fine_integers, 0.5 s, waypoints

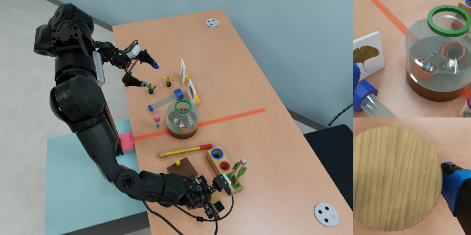R 319 -333 33, 48 12 -87, 25 -97 0, 62. L 211 130 218, 77 -56 -31, -59 -81 0, 92. Camera 122 -561 922, 15 55 -82, 96 -27 0
31856,-33262,3267,-29526,-3699,-7912,6171,21131,12962,21832,21708,-7097,15778,9240

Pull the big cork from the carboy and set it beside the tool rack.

31819,-32935,3122,-29460,-3785,-7890,2069,21131,12962,21832,21708,-7097,15778,9240
